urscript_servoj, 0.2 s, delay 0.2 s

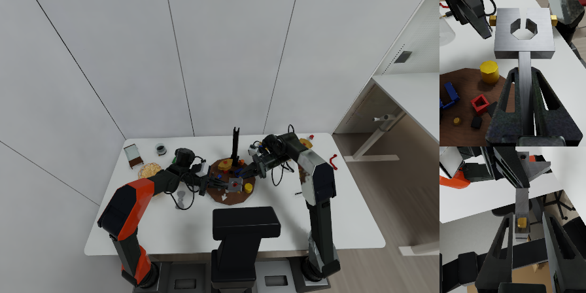R joints 19 124 -111 77 75 8, 288 -64 179, -33 91 -25, -8 -29 -95, 26. L joints -30 106 -64 -4 -67 37, 257 11 163, -20 -96 -22, -98 20 1, 10. Camera -75 21 831, 62 0 -79, -3 -100 -2
servoj([0.3333, 2.1662, -1.9303, 1.3371, 1.3162, 0.1353]) # right
rq_move(183) # right
servoj([-0.5151, 1.8584, -1.1246, -0.0748, -1.1701, 0.6457]) # left
rq_move(228) # left

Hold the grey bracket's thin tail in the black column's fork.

servoj([0.4050, 2.0733, -1.7337, 0.9851, 1.3070, 0.3931]) # right
rq_move(181) # right
rq_move(255) # left
